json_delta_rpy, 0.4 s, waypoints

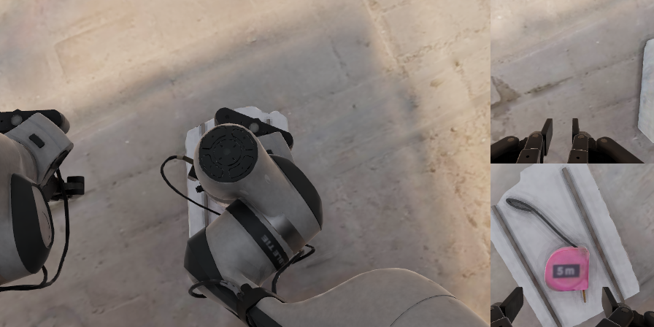R 466 28 153, -2 -1 -100, -53 -85 2, 89. L 504 310 222, 0 0 -100, -12 -99 0, 26. Camera 351 31 1180, 16 -3 -99, -17 -99 0

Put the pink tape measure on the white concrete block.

{"right": {"position": {"x": -37.1, "y": 1.4, "z": 88.5}, "rotation": {"roll": 0.3, "pitch": -0.5, "yaw": 0.9}}, "left": {"grip": 0.29}}
